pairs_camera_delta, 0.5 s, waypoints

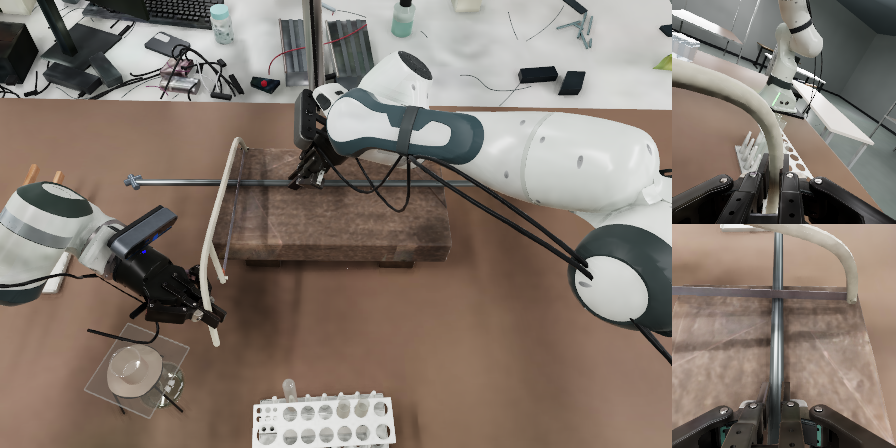R -82 -89 998, -59 46 67, -2 -83 55, 14. L -192 146 769, 85 52 -11, -37 43 -82, 12. Camera 932, 2 -55 -83

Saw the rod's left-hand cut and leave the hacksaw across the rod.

R: position x=+0 y=+0 z=+0 grip=-14 | L: position x=-2 y=-49 z=+36 rotation rx=-0.1 ry=-0.1 rz=-1.2 grip=-12
